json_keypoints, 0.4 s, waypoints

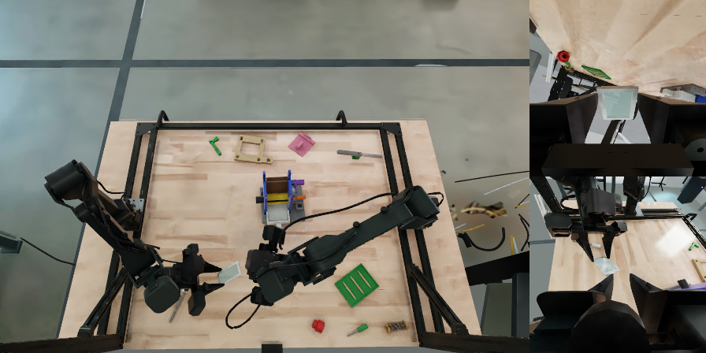R -160 57 179, 21 67 -71, 98 -19 10, 23. L -189 150 96, 6 -87 -49, 92 24 -31, 42. Camera -302 28 1027, 42 -1 -91, 0 -100 1
{"right": {"points": [-184.8, -23.4, 264.3, -181.1, 61.5, 176.8, -139.1, 53.3, 181.3]}, "left": {"points": [-196.3, 254.0, 154.7, -160.1, 157.1, 86.5, -217.1, 142.0, 106.0]}}

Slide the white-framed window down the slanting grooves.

{"right": {"points": [-177.9, -25.1, 264.9, -172.1, 59.5, 177.3, -131.9, 44.2, 175.7]}, "left": {"points": [-180.9, 239.2, 151.9, -152.7, 131.8, 105.3, -169.5, 125.4, 114.0]}}
